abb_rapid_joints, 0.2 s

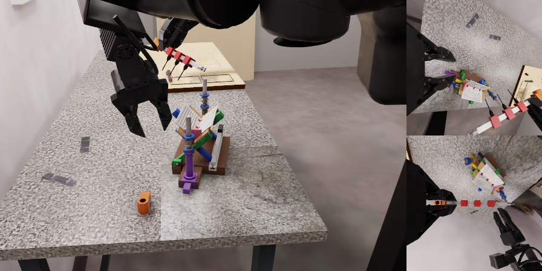R joints -119 -56 121 -124 -9 19 36, 498 -87 283, 45 41 -79, 56 56 61, 10. L joints -87 52 -88 -99 64 60 -36, 465 150 170, 0 -46 -89, -87 -43 22, 41. Camera 242 755 499, 16 -86 -48, -98 -18 0
T_ROB_R: MoveAbsJ [-118.7,-55.6,121.3,-124.1,-9.4,19.0,35.5], vmax, fine, tool0;
T_ROB_R: g_MoveTo 10.1;
T_ROB_L: MoveAbsJ [-87.1,51.8,-88.4,-98.7,64.1,60.3,-35.6], vmax, fine, tool0;
T_ROB_L: g_MoveTo 41.0;

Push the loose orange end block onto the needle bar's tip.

T_ROB_R: MoveAbsJ [-119.4,-53.8,120.0,-124.8,-13.9,24.1,38.2], vmax, fine, tool0;
T_ROB_R: g_MoveTo 0.0;
T_ROB_L: MoveAbsJ [-85.2,55.1,-91.5,-99.1,56.6,51.8,-40.0], vmax, fine, tool0;
T_ROB_L: g_MoveTo 46.3;
